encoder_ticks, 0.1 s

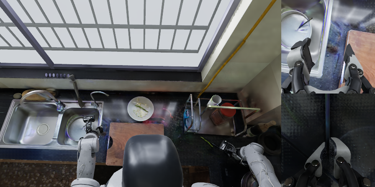R joints -68 -3 34 -71 -59 -46 5, 251 -597 206, 9 13 -99, 83 -55 0, 5. L joints 100 -78 -97 -127 77 10 -69, 385 329 340, 64 10 -76, 15 -99 0, 59. Camera 70 14 1516, 44 2 -90, 3 -100 -1
1274,2009,2430,1246,1379,1530,2109,5,3181,1166,945,604,2922,2161,1268,59

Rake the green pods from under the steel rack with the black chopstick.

1268,2020,2424,1217,1352,1538,2090,1,3181,1166,945,604,2922,2161,1268,60
